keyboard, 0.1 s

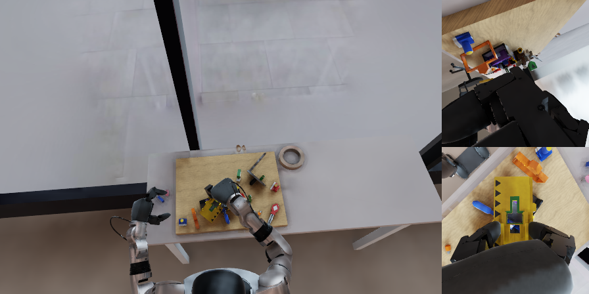R -36 1034 362, -21 98 3, -78 -19 59, 38, tips -12 53 128, -13 99 125, -47 34 57. L -222 1018 343, 88 38 30, -13 -42 90, 63, tips 31 41 121, 33 115 127, 51 33 44. Camera 1173, -2 87 49, 100 2 0

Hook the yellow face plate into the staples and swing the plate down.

R> d1 f2 w2 k3 e3 x38 L> x3
